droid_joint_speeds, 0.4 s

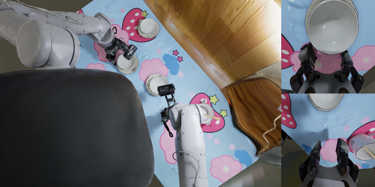R joints -8 -77 -14 -87 -17 -12 64, 332 44 92, -6 19 -98, 100 3 -6, 51. L joints 136 -50 -106 -113 69 -36 -36, 154 374 10, 23 -24 -94, -68 -73 2, 81. Camera 187 -7 1034, 3 17 -99, 98 -20 0

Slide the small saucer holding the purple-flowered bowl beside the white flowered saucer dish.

[0.00, 0.00, 0.00, 0.00, 0.00, 0.00, 0.00, 0.59, -0.56, 0.04, 0.35, 0.05, -0.21, 0.11, -0.45, 0.33]
